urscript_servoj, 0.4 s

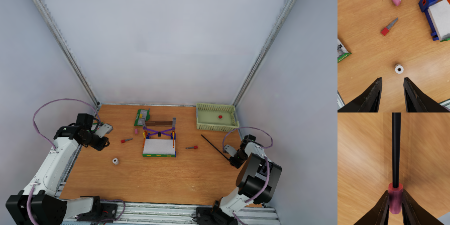R joints -30 101 62 -49 -2 -72, 267 -451 28, 3 3 -100, 66 -75 0, 16. L joints 3 78 74 -68 10 26, 288 290 201, 31 -15 -94, -42 -91 1, 30. Camera -51 -64 895, 63 2 -77, 3 -100 0
servoj([-0.5184, 1.7698, 1.0760, -0.8583, -0.0335, -1.2499]) # right
rq_move(212) # right
servoj([0.0512, 1.3546, 1.2942, -1.1942, 0.1715, 0.4586]) # left
rq_move(171) # left

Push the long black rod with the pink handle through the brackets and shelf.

servoj([-0.5204, 1.7881, 1.0552, -0.8197, -0.0318, -1.2505]) # right
rq_move(255) # right
